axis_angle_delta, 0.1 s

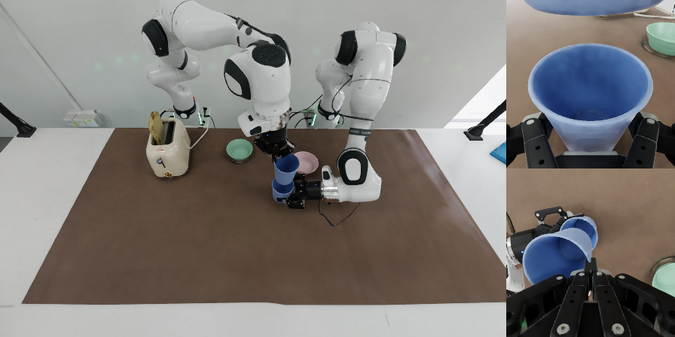R 553 42 232, 1 13 -99, -42 -90 -12, 3. L 566 75 42, -19 -90 -39, -98 21 0, 73. Camera 995 -37 788, -59 1 -81, 0 100 1

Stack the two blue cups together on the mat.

right position: 0.6 0.5 -1.4; rotation: -0.69 -0.59 -0.41 3.5; gripper: 0.0
left position: 0.7 -0.2 -0.2; rotation: -0.94 -0.33 0.01 0.9; gripper: 3.3
